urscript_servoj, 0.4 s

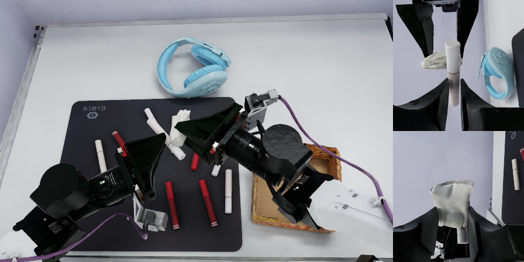R joints 43 82 33 47 -9 90, 266 32 224, 61 79 -5, -4 -3 -100, 37. L joints -37 53 15 35 24 90, 246 74 212, 48 -88 -4, -4 3 -100, 14. Camera 10 -17 737, 44 5 -89, 2 -100 -4
servoj([0.7472, 1.4333, 0.5741, 0.8135, -0.1595, 1.5690]) # right
rq_move(156) # right
servoj([-0.6511, 0.9218, 0.2651, 0.6171, 0.4217, 1.5727]) # left
rq_move(218) # left

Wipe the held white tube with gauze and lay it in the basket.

servoj([0.7397, 1.1883, 0.3930, 0.7402, -0.1820, 1.5672]) # right
rq_move(255) # right
servoj([-0.6457, 0.9196, 0.2635, 0.6440, 0.4092, 1.5684]) # left
rq_move(255) # left
